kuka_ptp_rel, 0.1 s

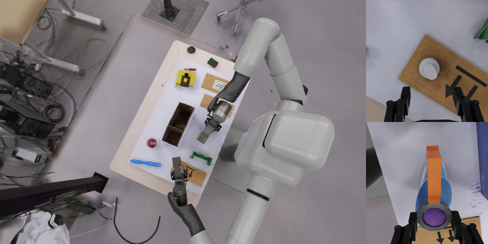R joints 126 21 -124 -124 120 51 -9, 243 -28 195, 0 11 -99, 99 -16 -2, 43. L joints -66 87 95 -121 -48 41 -25, 302 267 77, 18 -29 -94, -85 -52 0, 55. Camera 313 192 1240, 8 -17 -98, -91 -42 0

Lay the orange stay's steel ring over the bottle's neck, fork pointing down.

R: PTP_REL {A1 -0.01, A2 -0.94, A3 0.14, A4 0.82, A5 0.43, A6 0.54, A7 0.14}
R: GRIP(0.0)
L: GRIP(55.9)
